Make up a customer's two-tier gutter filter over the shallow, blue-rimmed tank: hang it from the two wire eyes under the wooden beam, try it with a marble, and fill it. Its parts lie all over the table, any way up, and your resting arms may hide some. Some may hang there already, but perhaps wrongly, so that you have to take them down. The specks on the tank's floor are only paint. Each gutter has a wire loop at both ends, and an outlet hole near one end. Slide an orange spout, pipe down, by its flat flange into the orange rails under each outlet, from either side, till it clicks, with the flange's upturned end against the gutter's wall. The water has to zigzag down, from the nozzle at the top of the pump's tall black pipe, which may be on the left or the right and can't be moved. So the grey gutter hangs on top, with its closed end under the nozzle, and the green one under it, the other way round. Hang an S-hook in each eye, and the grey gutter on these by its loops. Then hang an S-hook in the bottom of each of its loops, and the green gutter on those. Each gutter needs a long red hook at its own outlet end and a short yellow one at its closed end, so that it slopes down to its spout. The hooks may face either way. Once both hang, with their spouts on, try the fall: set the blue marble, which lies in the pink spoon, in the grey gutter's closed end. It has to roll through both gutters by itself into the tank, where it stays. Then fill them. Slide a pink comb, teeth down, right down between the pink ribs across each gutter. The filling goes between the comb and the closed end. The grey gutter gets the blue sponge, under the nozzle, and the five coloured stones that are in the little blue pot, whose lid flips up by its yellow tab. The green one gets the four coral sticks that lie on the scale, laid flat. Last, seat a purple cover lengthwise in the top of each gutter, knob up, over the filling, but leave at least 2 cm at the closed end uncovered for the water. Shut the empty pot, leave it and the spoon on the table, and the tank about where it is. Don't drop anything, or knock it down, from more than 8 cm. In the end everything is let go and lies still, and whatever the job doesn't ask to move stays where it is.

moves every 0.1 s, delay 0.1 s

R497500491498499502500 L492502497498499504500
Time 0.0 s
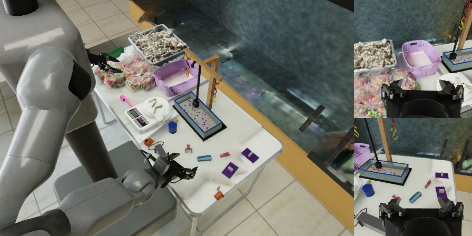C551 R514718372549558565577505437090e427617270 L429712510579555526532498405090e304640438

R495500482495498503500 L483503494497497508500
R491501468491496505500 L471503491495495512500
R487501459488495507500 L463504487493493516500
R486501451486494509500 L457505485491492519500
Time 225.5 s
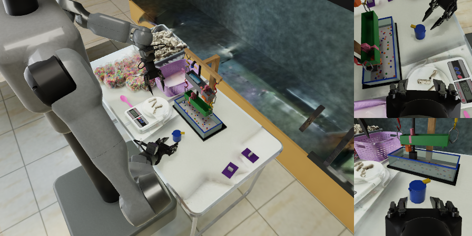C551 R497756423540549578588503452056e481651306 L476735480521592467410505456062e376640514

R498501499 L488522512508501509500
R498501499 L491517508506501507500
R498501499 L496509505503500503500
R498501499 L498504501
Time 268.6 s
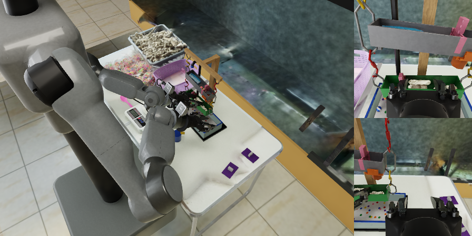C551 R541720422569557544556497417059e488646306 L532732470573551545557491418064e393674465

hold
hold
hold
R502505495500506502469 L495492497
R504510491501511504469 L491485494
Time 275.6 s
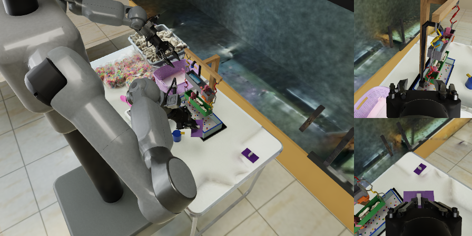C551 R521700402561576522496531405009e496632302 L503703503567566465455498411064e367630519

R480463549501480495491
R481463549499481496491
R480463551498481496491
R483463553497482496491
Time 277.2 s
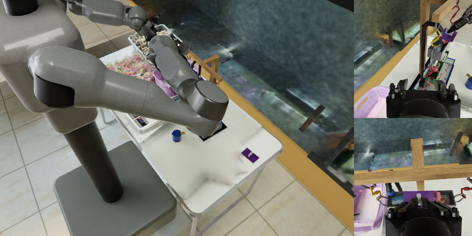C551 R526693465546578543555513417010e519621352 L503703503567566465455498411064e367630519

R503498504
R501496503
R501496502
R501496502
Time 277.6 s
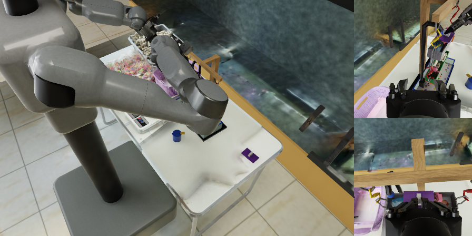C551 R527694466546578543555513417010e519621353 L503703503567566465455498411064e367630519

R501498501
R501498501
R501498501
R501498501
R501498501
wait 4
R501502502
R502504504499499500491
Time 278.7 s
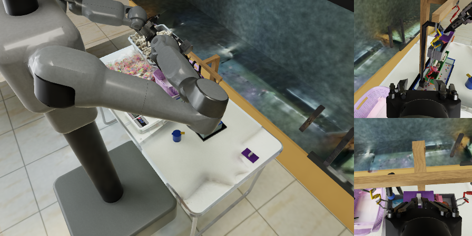C551 R528693467547577543555513418010e520620353 L503703503567566465455498411064e367630519

R501506503
R500506502
R498505500
R497505499
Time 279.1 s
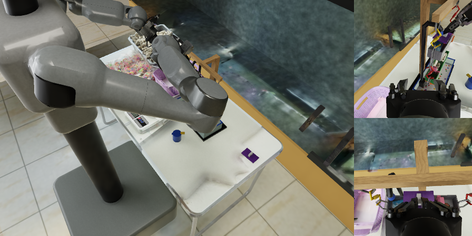C551 R528695468546577543556512418010e520620354 L503703503567566465455498411064e367630519

R496504498e502495502
R495503498e502494503
R497500499499500501491
R499500500499500502491
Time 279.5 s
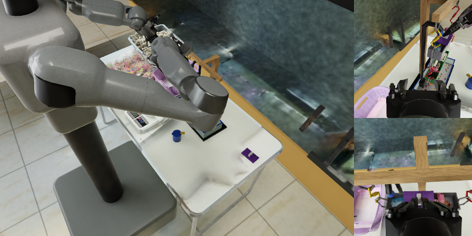C551 R527696467546578543556512418010e520619355 L503703503567566465455498411064e367630519

R500500500498500502491
R501500501498500502491
R501500502499500503491
R501500501499500503491
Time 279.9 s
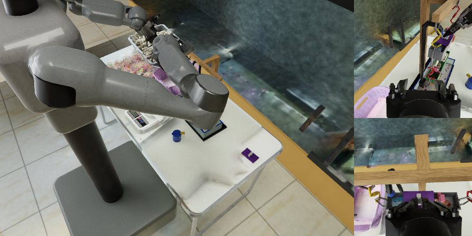C551 R527696467544580541556511418010e520618356 L503703503567566465455498411064e367630519

R501500500498500503491e502492503
R502500500498500503491e503491504
R502499501
R501500501498500502491
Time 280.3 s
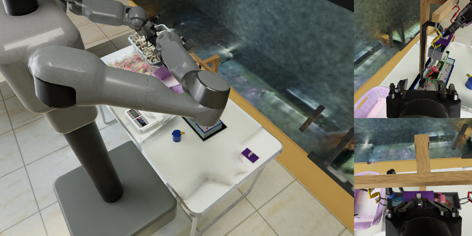C551 R528696468540583539556512418010e521616356 L503703503567566465455498411064e367630519

R499501500498500503491
R501500501
R502500501499500502491
hold
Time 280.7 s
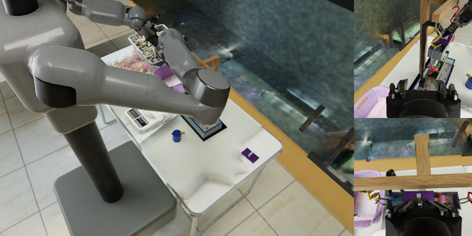C551 R528697468538585537556511418010e521616357 L503703503567566465455498411064e367630519

hold
hold
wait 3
R500500500500500500514
R500500500500500500510
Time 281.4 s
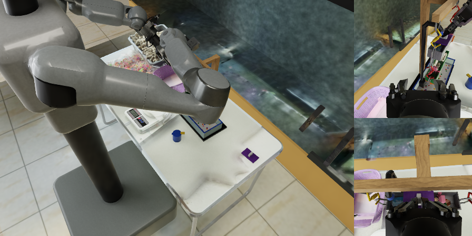C551 R528697468537585537556512418010e521615357 L503703503567566465455498411064e367630519

R500500500500500500508
hold
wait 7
R498492499
R496483497
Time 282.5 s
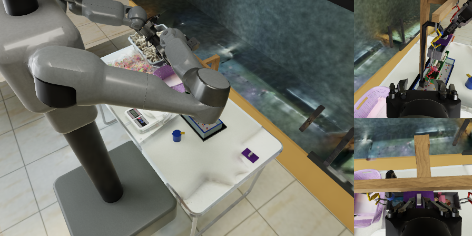C551 R528697468537585537556512418018e521615357 L503703503567566465455498411064e367630519

R494476494
R493474492
R491478484
R491482478501500498500e504482481
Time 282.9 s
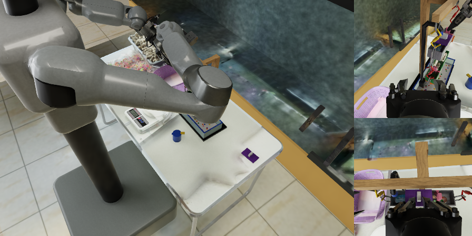C551 R525688465537585537556511418018e522612355 L503703503567566465455498411064e367630519

R497504465502500496509e501489468
R502523457502499495509
R505538449501500496507
R505542448502500496500
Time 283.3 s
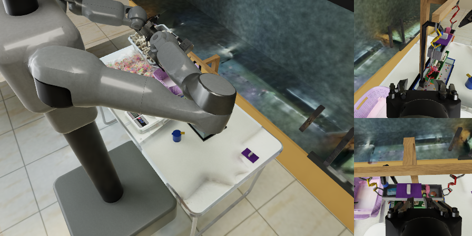C551 R524690454541581541558512419026e522610343 L503703503567566465455498411064e367630519

R508543449502500495500
R511544449501501496500
R516543452501501496500
R520543455501500495500
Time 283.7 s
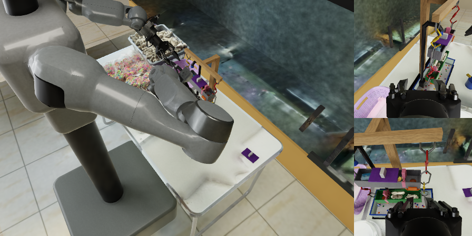C551 R529704438547575546560511420027e517613326 L503703503567566465455498411064e367630519

R524544456501500495500
R525544456501501495500
R527544457501501495500
R526544458501500495500
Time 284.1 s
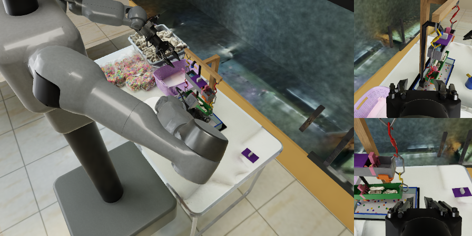C551 R538719424552569550561510422027e513615316 L503703503567566465455498411064e367630519

R527543458501500494500
R527543459501500494500
R529543462501500495500
R532543466501500495500
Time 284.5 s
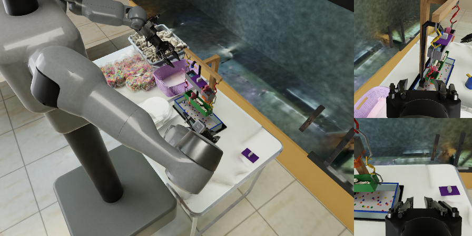C551 R550734411557562553563508423027e510618313 L503703503567566465455498411064e367630519

R535540472502499495500
R536540475502499495500
R538537478501500495500
R537534483501500495500
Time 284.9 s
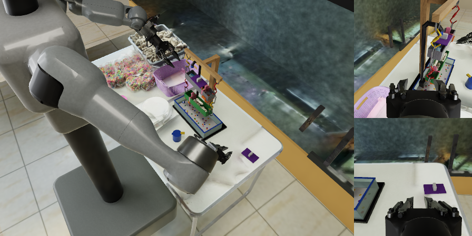C551 R565748401561556556564507424027e508626316 L503703503567566465455498411064e367630519

R531528488501500496500e489530512
R525524489501500497500e487529509
R516519491501500498500
R512515492
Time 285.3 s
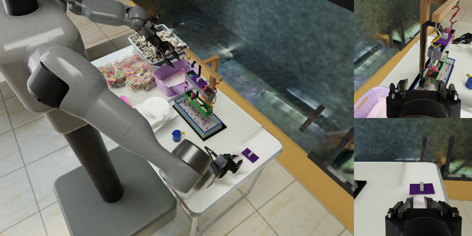C551 R578758397563551558565505424027e505636321 L503703503567566465455498411064e367630519

R505508497
R501503498
R498502499
R498502499
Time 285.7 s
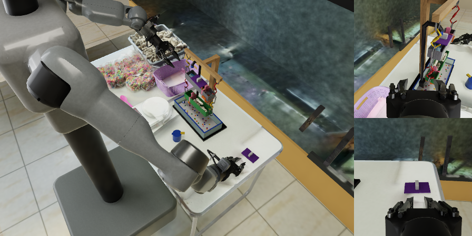C551 R580760396564551558565505424027e504639323 L503703503567566465455498411064e367630519

R498502499
R498501499
R498501499
R499501499
hold
R499501499
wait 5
R507499506500500499500
R515498513
R521498520501499499500
R526497525
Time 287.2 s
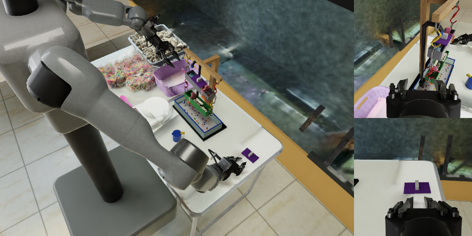C551 R583761398564551558565505424027e504640325 L503703503567566465455498411064e367630519

R524502521
R519505519
R513506513e493514515
R509506509e493512511
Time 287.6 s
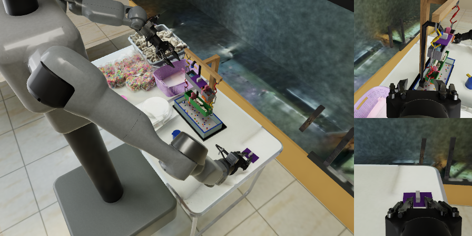C551 R591762405564549559566505425027e504645333 L503703503567566465455498411064e367630519

R503504503500500500472
R500502501499500500472
R500501500500500500482
R500500500500500500491
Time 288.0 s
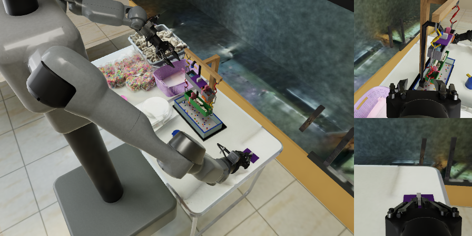C551 R592763407564549559566504425009e503647335 L503703503567566465455498411064e367630519

R500501500500500500491
R500501500499500500491
hold
hold
hold
